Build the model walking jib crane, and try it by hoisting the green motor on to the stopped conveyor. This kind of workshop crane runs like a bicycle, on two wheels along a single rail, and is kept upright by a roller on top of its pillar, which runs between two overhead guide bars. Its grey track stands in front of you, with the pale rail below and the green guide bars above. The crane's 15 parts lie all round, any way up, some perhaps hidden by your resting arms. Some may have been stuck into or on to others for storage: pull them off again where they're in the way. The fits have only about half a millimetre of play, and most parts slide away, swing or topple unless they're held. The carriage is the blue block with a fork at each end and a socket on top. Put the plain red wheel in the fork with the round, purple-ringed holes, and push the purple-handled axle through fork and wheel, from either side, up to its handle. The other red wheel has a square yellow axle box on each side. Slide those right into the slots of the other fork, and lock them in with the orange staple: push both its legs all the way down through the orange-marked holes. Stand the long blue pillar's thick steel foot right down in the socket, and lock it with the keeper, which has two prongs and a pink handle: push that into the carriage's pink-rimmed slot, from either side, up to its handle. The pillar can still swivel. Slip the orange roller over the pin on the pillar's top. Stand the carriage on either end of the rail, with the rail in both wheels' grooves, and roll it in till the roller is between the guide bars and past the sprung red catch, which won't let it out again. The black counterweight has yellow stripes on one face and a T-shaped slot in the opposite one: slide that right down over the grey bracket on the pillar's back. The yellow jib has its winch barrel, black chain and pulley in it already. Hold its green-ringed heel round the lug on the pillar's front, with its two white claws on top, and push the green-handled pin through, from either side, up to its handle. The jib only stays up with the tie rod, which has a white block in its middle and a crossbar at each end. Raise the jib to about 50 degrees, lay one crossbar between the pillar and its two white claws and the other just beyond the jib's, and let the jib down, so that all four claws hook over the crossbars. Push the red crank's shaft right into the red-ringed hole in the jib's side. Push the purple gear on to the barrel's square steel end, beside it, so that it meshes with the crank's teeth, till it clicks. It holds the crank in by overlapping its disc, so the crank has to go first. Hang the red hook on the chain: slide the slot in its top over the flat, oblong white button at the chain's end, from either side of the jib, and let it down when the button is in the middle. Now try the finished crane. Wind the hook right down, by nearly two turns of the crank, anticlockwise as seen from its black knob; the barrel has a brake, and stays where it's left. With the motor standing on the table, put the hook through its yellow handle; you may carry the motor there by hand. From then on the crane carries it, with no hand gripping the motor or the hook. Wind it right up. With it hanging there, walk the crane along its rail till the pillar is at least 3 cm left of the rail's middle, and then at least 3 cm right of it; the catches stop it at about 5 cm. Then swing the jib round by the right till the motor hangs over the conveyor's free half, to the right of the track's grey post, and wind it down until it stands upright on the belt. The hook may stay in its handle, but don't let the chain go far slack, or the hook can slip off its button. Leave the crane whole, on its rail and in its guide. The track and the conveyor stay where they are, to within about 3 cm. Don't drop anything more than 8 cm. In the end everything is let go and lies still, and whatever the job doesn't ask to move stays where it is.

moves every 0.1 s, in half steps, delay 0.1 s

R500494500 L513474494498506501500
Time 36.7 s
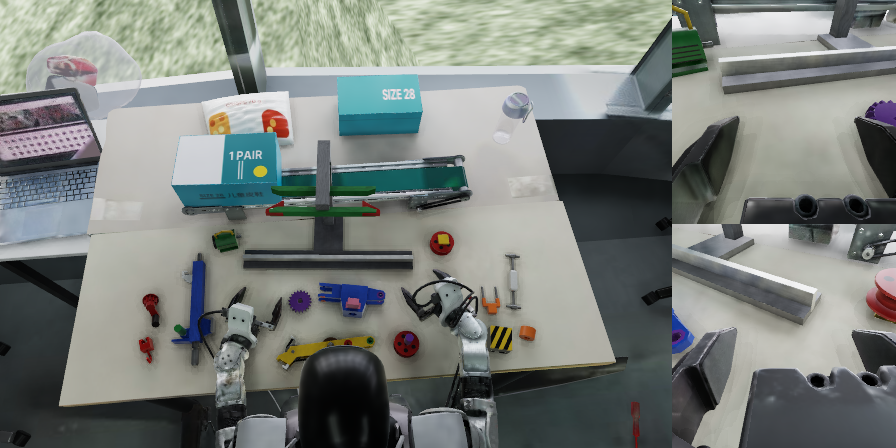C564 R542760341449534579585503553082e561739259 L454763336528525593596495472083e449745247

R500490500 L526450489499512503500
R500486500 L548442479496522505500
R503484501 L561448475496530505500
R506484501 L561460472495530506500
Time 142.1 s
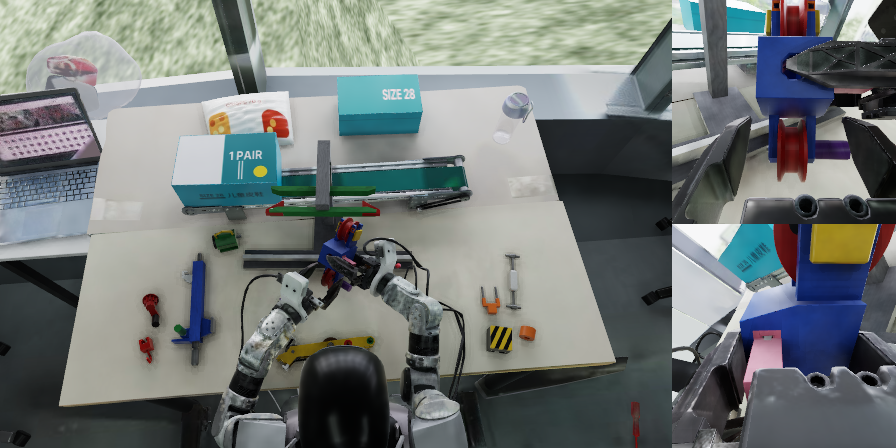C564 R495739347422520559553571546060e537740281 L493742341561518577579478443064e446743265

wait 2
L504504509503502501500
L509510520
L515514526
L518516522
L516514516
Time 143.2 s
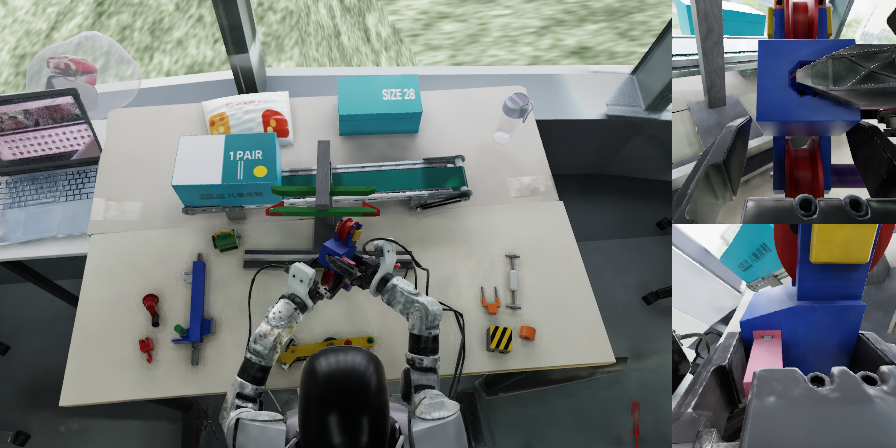C564 R495739347422520559553571546060e537740281 L496744348561517577579479442064e449743270

L512506506
L509506506
L508506504
L508504504499502498460
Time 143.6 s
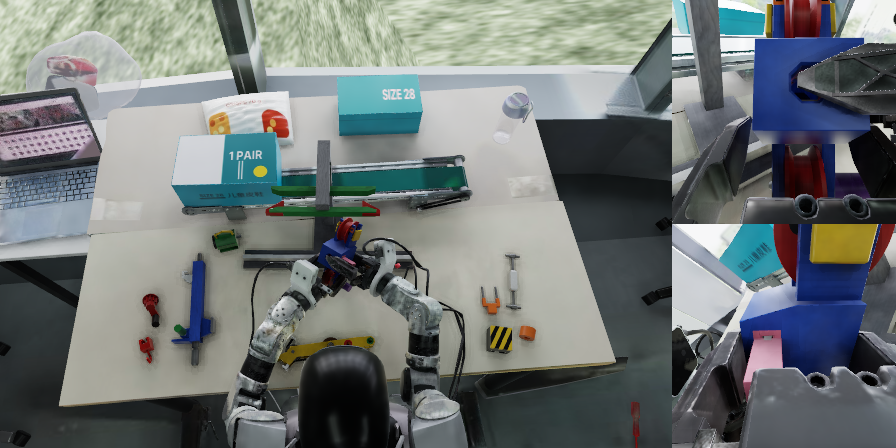C564 R495739347422520559553571546060e537740281 L497744349561517577579479442064e450743271

L507504500499502498460
L506502498499502498460
L504502499499500498460
L504504499497500499460
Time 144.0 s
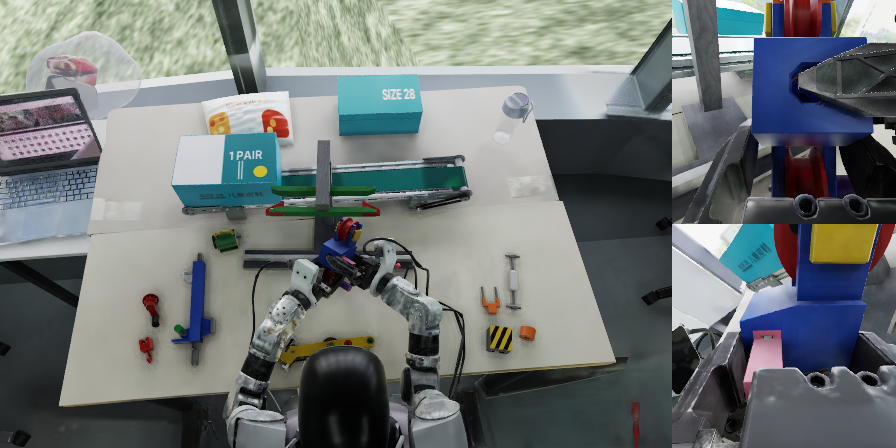C564 R495739347422520559553571546060e538740281 L498744349561517577579479442050e451743272

L504502499
L504502499
L504504499
L504502499
L504504499
L504504499
L504502499
L504504499
L504504499
L504504499
L504502499
L504504499
L504504499
L504504499
L504502499
L504502499
L504504499
L504504499
L504502499
L503504498
L503504498
L504502499
L504502499
L503502498
L503502498
R500500500500500500516 L504502499
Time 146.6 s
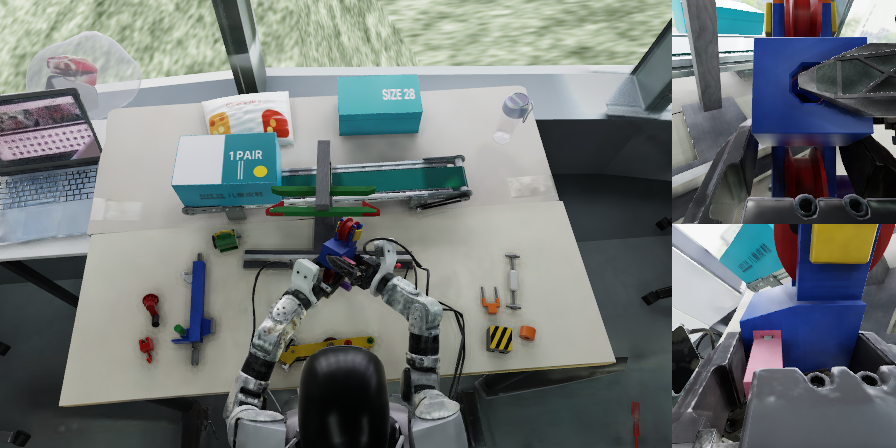C564 R495739347422520559553571546060e538740281 L498744349561517577579479442050e451743272

R500500500500500500516 L504502499
R500500500500500500514
L503492501
L503490501
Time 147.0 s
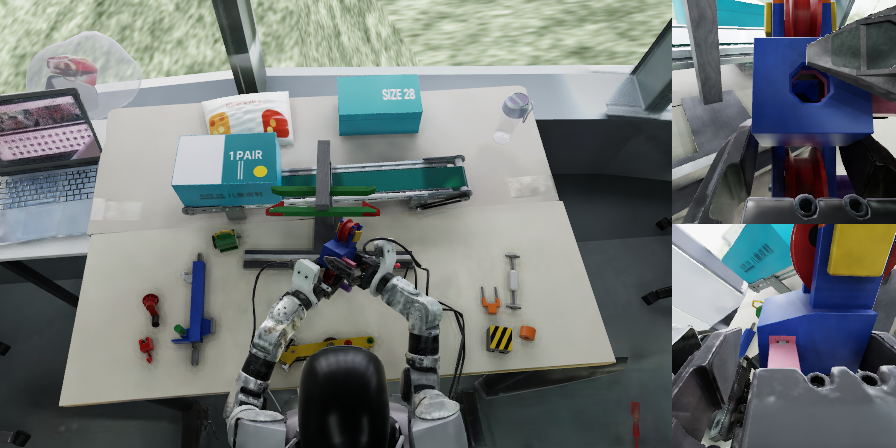C564 R495739347421519559552571547075e537740281 L498746349561520577579479443050e451743272

L503490501
L503490501
L503490501
L503490501
L503490501
L502492499
L500494500
L502494499
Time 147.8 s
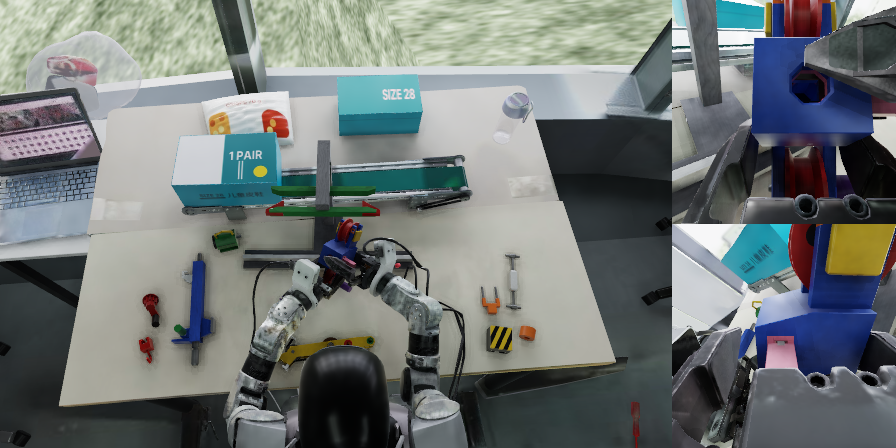C564 R495739347421519559552571547076e538740281 L498746349561519577579479443050e451743272

L502496499
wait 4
R525498487498500501500
R551494475
R570488464500502500500
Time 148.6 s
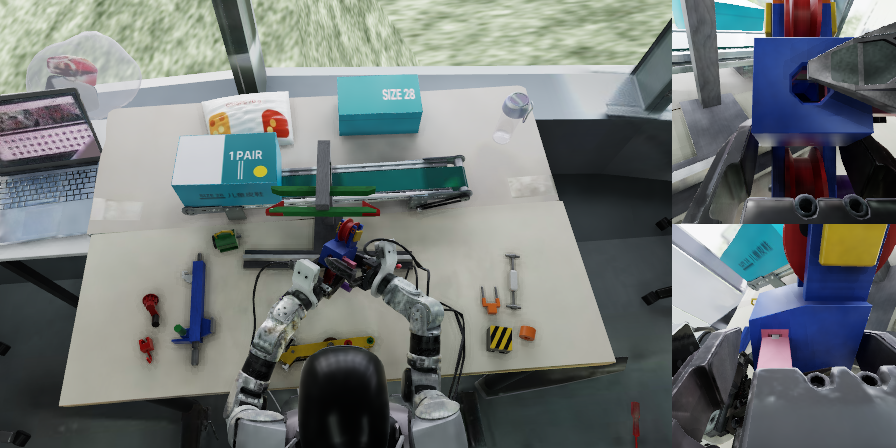C564 R497739346421520558553571546076e539740281 L498745349561519577579479442050e451743272

R573484462503502498500
R571484463505500497500
R573484469508500490500
R575482472509500484500
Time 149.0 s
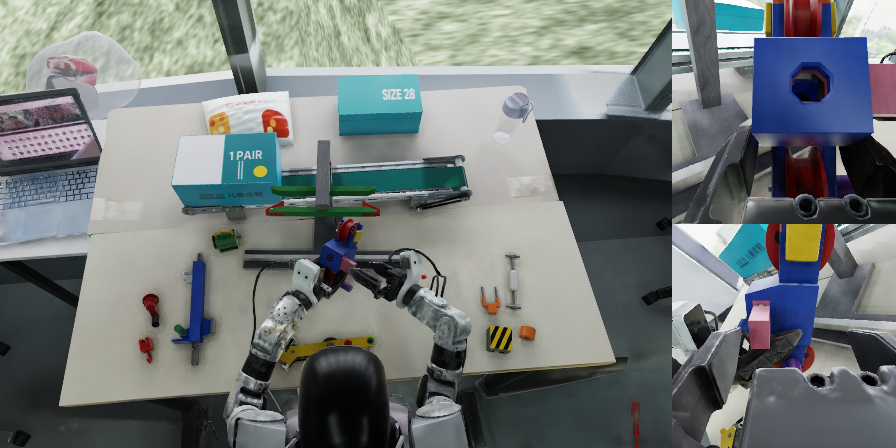C564 R511737339423522559556568547076e548741276 L498745349561518577579479442050e451743272

R575484475509502482500
R578488475505502479500e572476474
R582494475502504474500e577468471
R573492479501504477500
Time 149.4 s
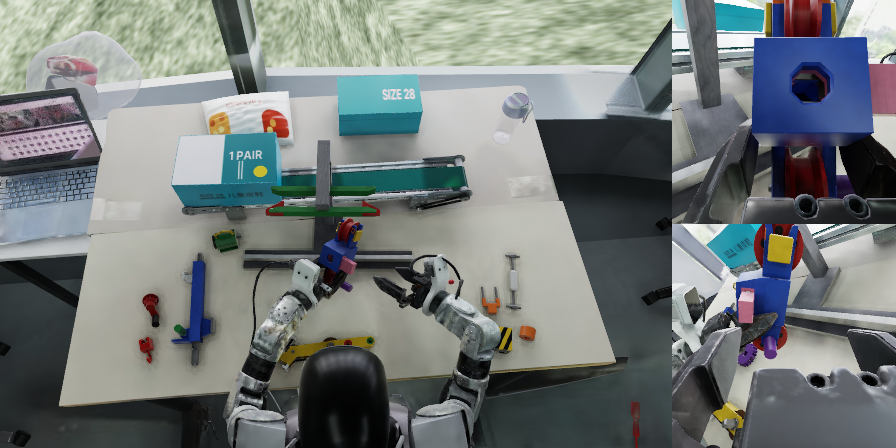C564 R523736335426531560564559549076e557738274 L498745349561518577579479442050e451743272

R571498480496506476500
R580500479492508471500
R565502484494508477500e549460476
R565506484491510477500e548456471
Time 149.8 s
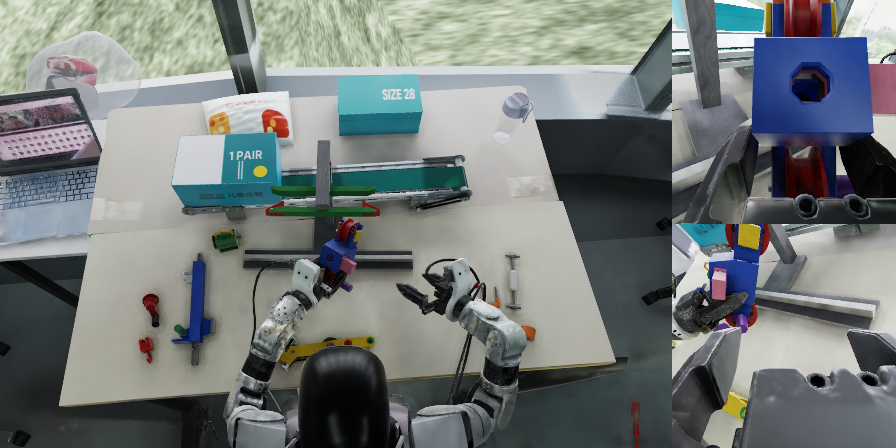C564 R536736331434544560574548547076e568731270 L498745349561518577579479442050e451743272

R570508485488512472500
R581512483483514468468
R584516481480518468468
R587518481480522468481e535446476
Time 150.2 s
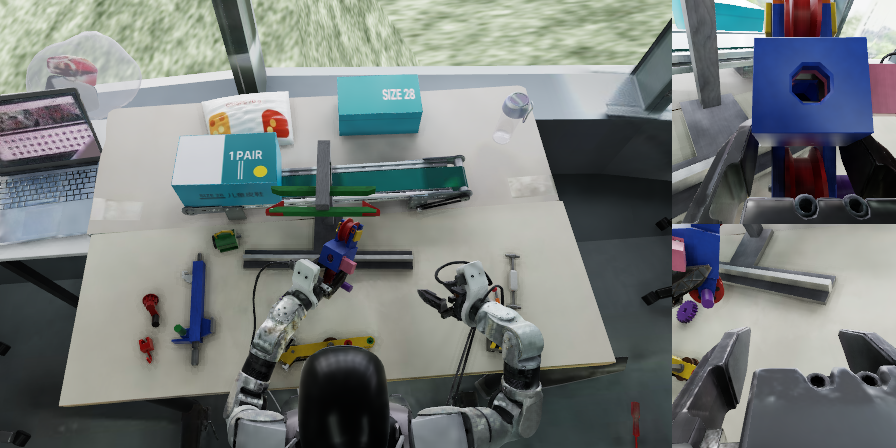C564 R547738328446561558584537540055e575723267 L498745349561518577579479442050e451743272

R587520481480522468500e532442476
R585522482479522470500
R582522485481524472500
R588528483481528472500
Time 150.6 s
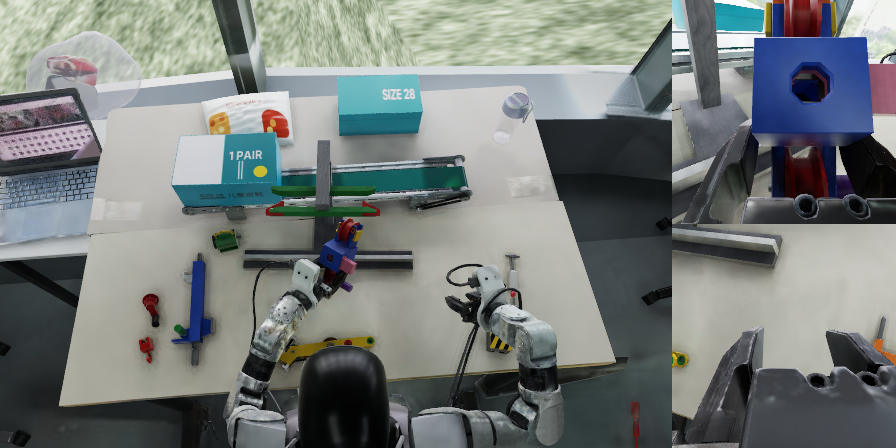C564 R560742324465577554594524526044e580715264 L498745349561518577579479442050e451743272

R592532482481530472500e511464485
R572522489486524480500e511462485
R560518492491522484500
R553518495494520487500
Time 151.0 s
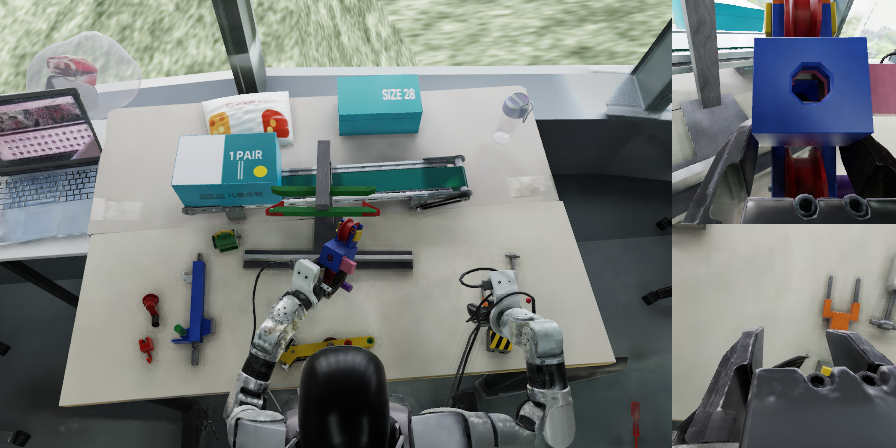C564 R572748321484587547599512512044e582710262 L498745349561518577579479442050e451743272

R558520492493520486500
R555516491494518485500e504478492
R548514499498516487500e504478492
R532512504500510493500
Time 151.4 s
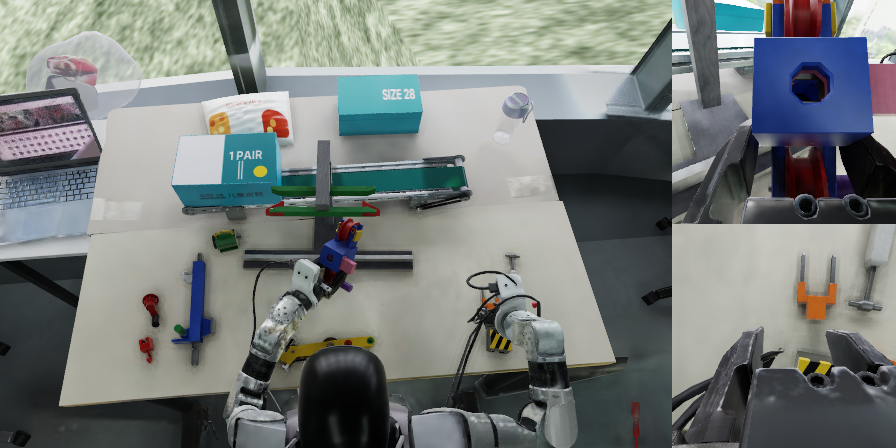C564 R578753319494590543600506503044e582709261 L498745349561518577579479442050e451743272

R523512508502508496500
R526508509503508493500
R527506508503508493500
R527506508502508492500
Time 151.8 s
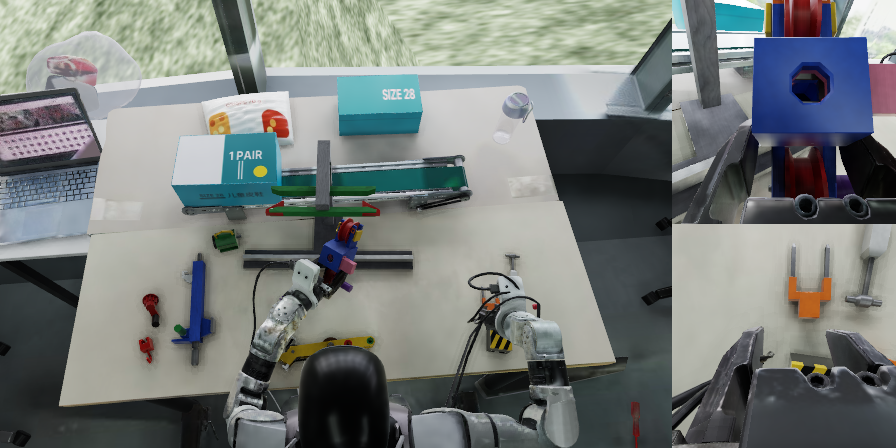C564 R580756319495591542600505501044e582708261 L498745349561518577579479442050e451743272

R527506508502508492500
R525504507503506493500
R523498506503506493500
R521494505504504495500
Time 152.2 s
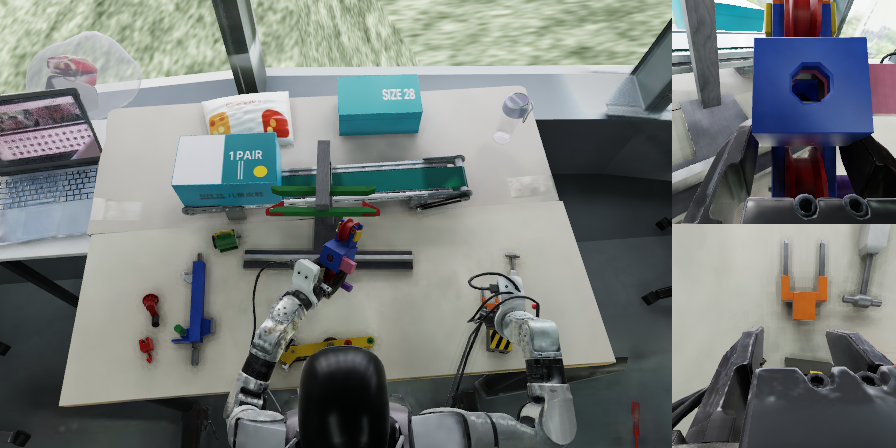C564 R581758319497591541600503499044e582709262 L498745349561518577579479442050e451743272

R518492505502504496500
R518490505502504496500
R519490504502506496500
R518490502504506495500
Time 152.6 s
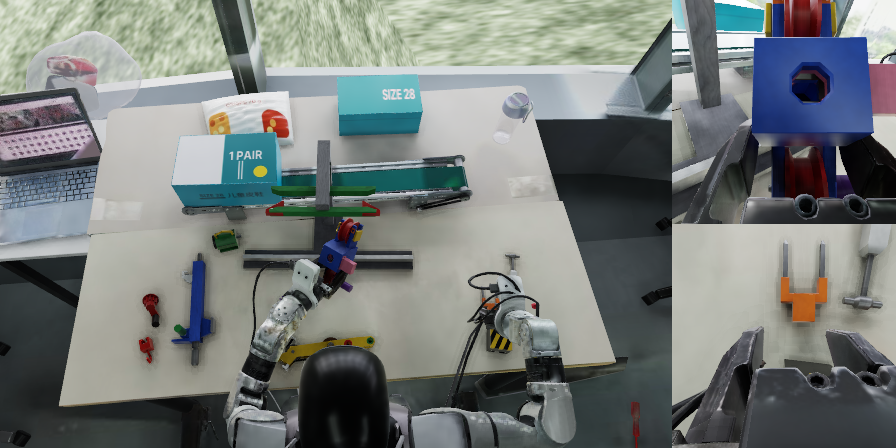C564 R581759320497591541600503499044e582709263 L498745349561518577579479442050e451743272

R519490504504504495500
R518488505505504497500
R516488506505504497500
R519488506504504495500
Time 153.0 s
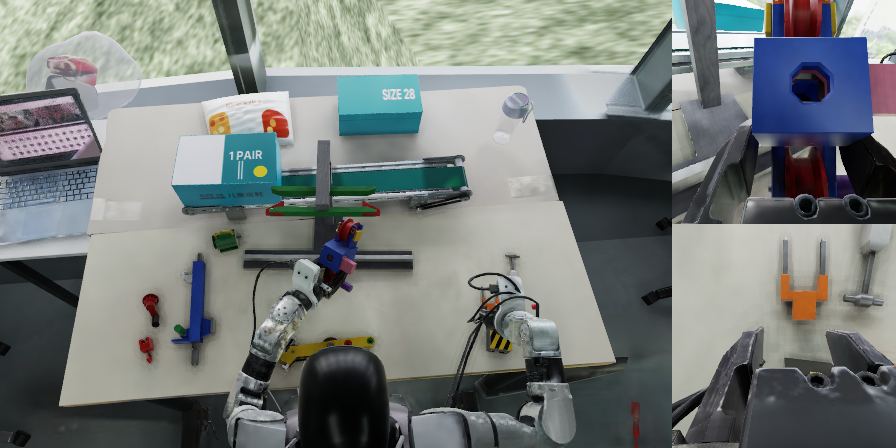C564 R581759319497591540600503499044e582710263 L498745349561518577579479442050e451743272

R519488504504504495500
R519488504504506495500
R519490504504506495500
R519488506504504495500
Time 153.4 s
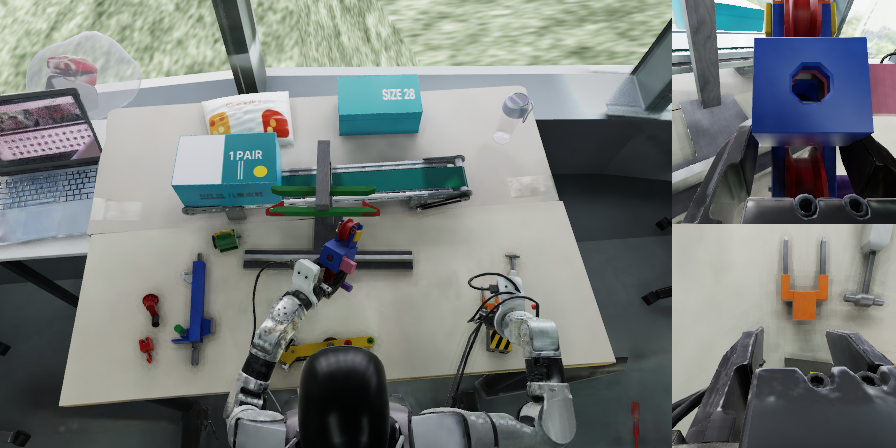C564 R581759319497592540600503499044e582710263 L498745349561518577579479442050e451743272

R518488505505504497500
R518488505505504497500
R519488504504504495500
R519486506505504494500
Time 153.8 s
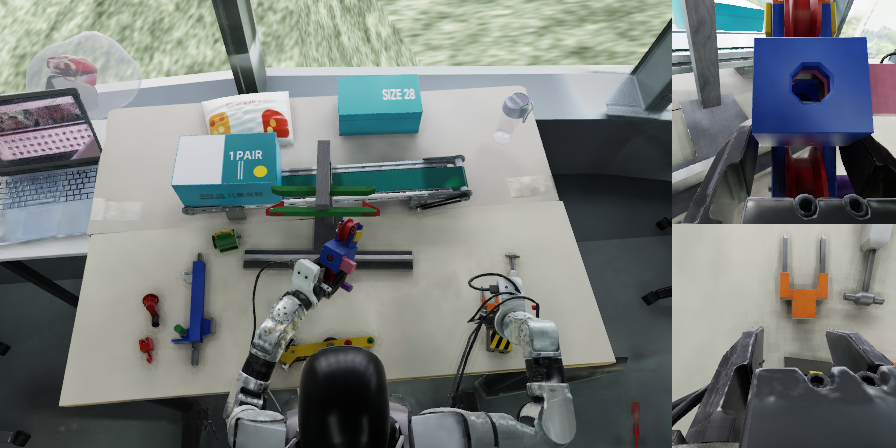C564 R581759319497592540600504499044e582710262 L498745349561518577579479442050e451743272

R519486506505504494500
R519486506505504494500
R519486506504506495500
R519488506504506495500
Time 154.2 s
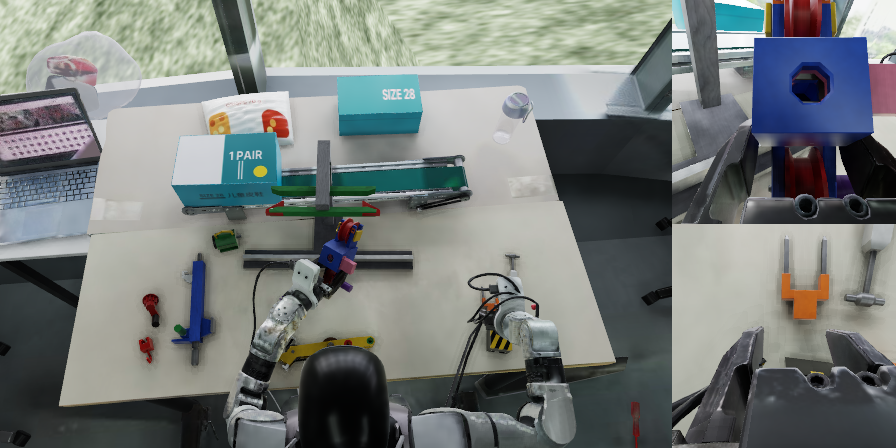C564 R581759320498591541600503499044e582709262 L498745349561518577579479442050e451743272

R517492503503504498500
R512492504
R512490504
R513490505
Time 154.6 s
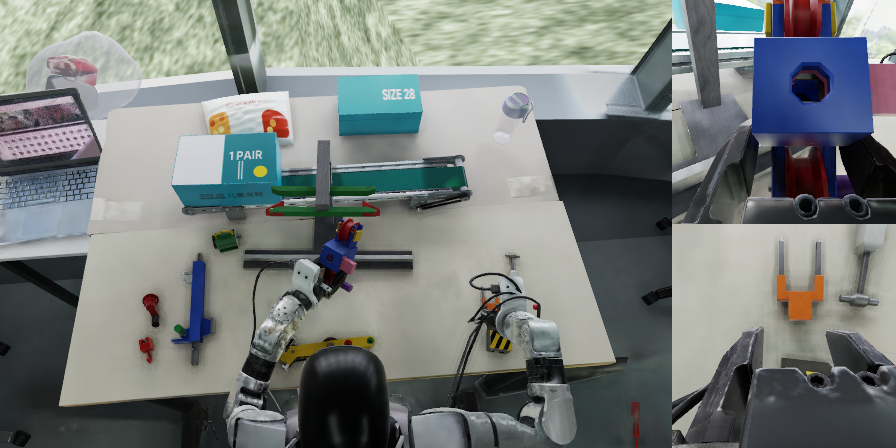C564 R582759319498591541600503499044e582709262 L498745349561518577579479442050e451743272

R512492504
R512492504
R514492503
R514492503
R512492504
R513490505
R513490505
R512492504
R512492504
R512492504
R512492504
R512492504
R512492504
R511492502
R508496502
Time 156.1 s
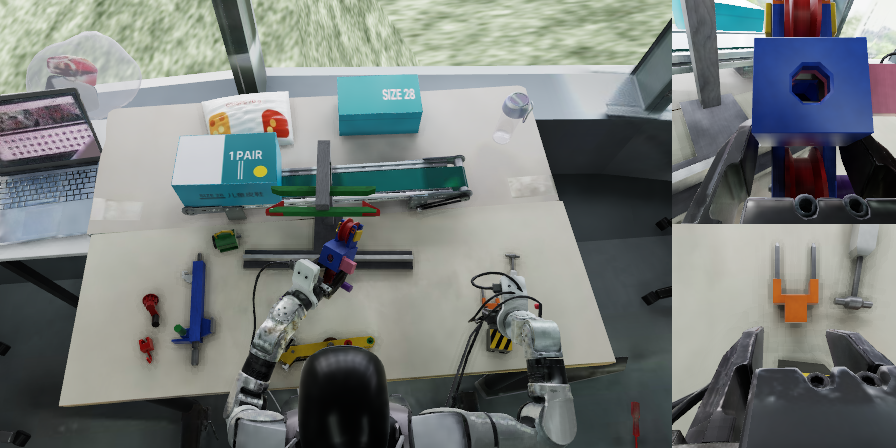C564 R583758320499591542600502498044e582709262 L498745349561518577579479442050e451743272

R504498499
hold
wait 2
R499512506
R497524509
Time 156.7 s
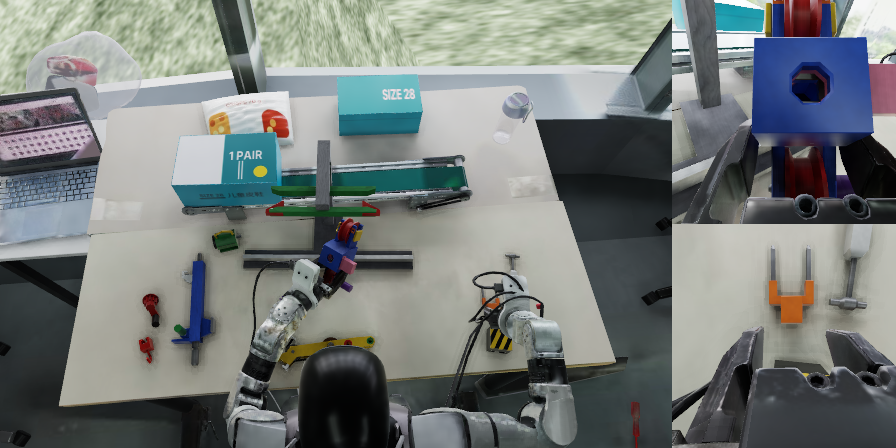C564 R583758320499591543600502497044e582710262 L498745349561518577579479442050e451743272

R497524509
R499526506
R497524507
R497524507
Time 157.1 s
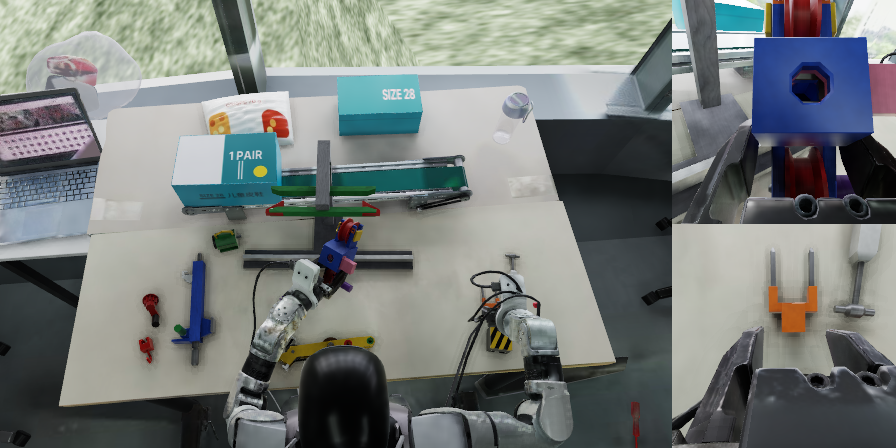C564 R583762322500590543600501497044e581711264 L498745349561518577579479442050e451743272

R497520507
R498514504
R497512502
R497510502
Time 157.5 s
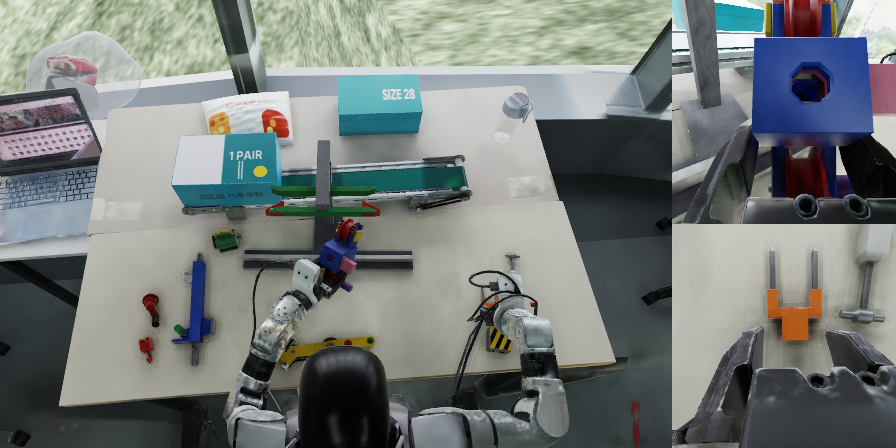C564 R583764323500591543600501497044e581713265 L498745349561518577579479442050e451743272

R497508502500500500460
R497506502500500500460
R496504501500500500471
R496504501500500500483
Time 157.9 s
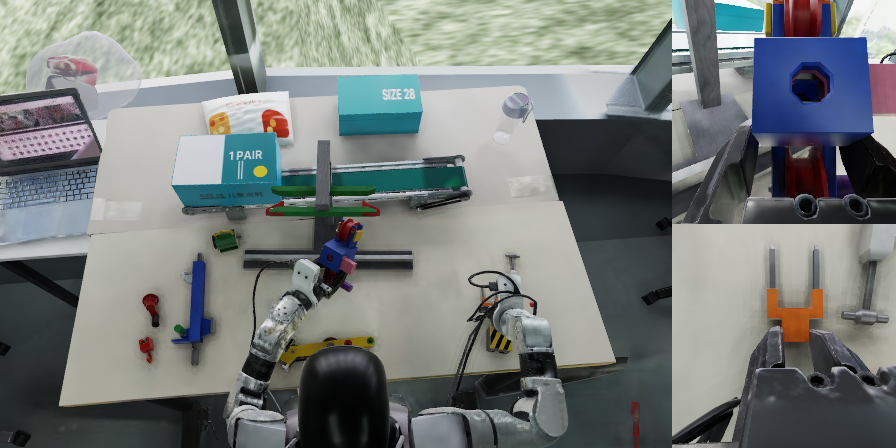C564 R583764323500590543600501497017e580713265 L498745349561518577579479442050e451743272

R496504501500498500483
R496504501499498503483
R496498501
R497492499
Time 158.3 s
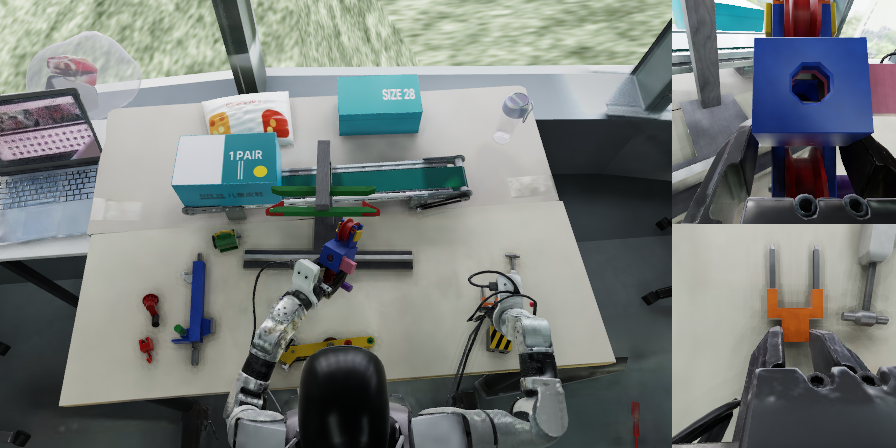C564 R583764323500590543600502497017e580713265 L498745349561518577579479442050e451743272

R497492499
R494494502
R492496503
R493496505
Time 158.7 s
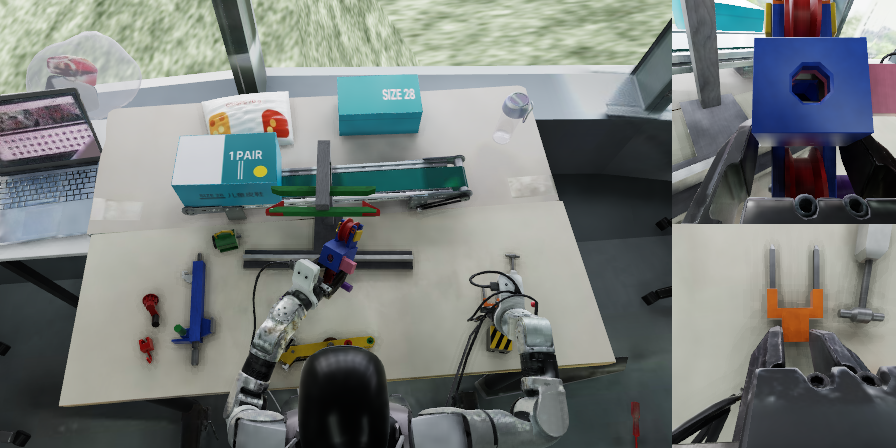C564 R584764323500591542600501497017e581712265 L498745349561518577579479442050e451743272

R495498503
R495498503
R494498502
R494498502
R495498503
R495498503
R496498501
hold
R496500501
R495498503
R494498502
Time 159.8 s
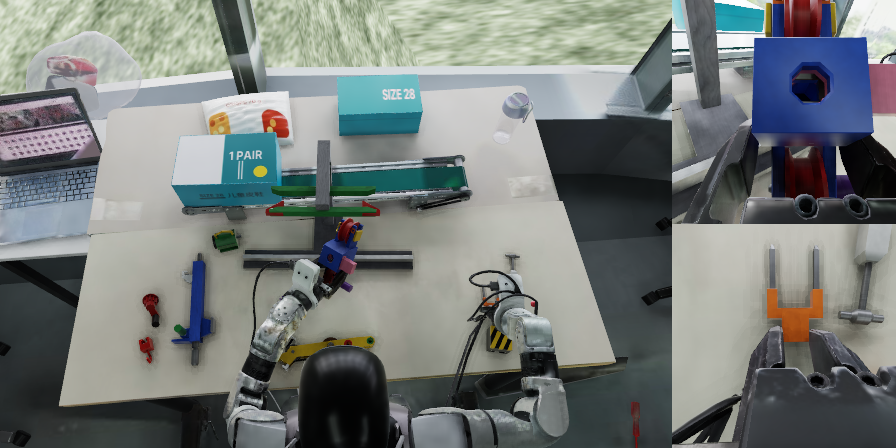C564 R583764323500591542600501497017e581712265 L498745349561518577579479442050e451743272

R496500501
R496500501
R496500501
R496500501
R496500501
R496500501
R496500501
R496500501
R496500501
R496500501
R493470507504494495490 L499500496501504502490
R492440513506488491490 L499500491502508503490
R484428519510476486490 L497500485501512504490
R477434523514468485490 L496500483501512504490
